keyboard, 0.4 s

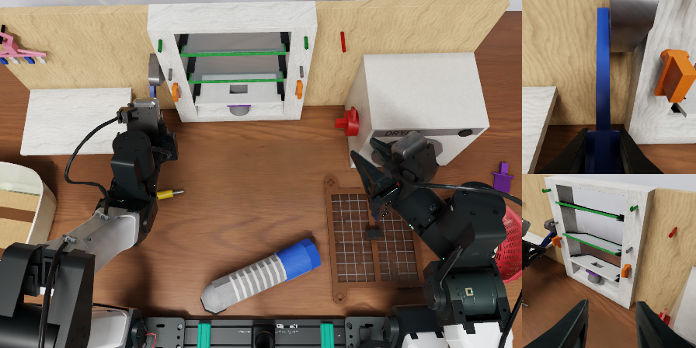R 159 613 251, -54 20 82, 83 0 55, 32. L -207 775 392, -2 36 93, 100 0 2, 20. Camera 914, 0 94 33, 100 0 0

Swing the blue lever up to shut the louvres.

L> r12 s4 k5 x2
